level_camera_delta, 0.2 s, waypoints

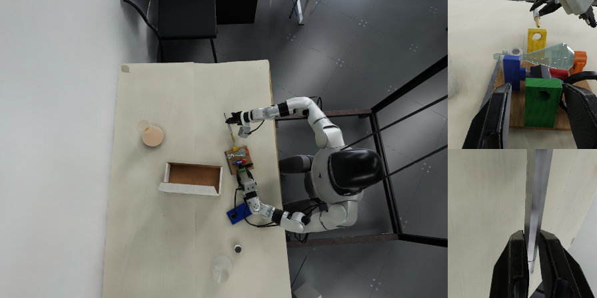R 20 1101 421, -79 61 3, -61 -77 -18, 10. L 82 1106 183, -29 11 95, 96 -1 29, 38. Camera 1143, 0 97 25, 100 0 0

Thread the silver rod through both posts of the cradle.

R501500501500500500490 L503501503501500500474
